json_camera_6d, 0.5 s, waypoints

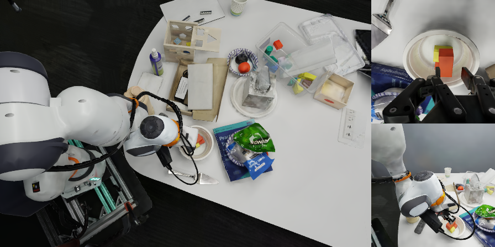R 18 65 997, 34 16 93, -49 -81 32, 41. Camera 1076, 0 -28 -96
{"arm": {"position": [0.018, 0.065, 0.997], "rotation": [-0.803, 0.563, 0.195, -0.490, -0.811, 0.319], "gripper": 0.041}}

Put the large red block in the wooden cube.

{"arm": {"position": [0.036, 0.069, 1.031], "rotation": [-0.819, 0.540, 0.194, -0.473, -0.827, 0.304], "gripper": 0.041}}
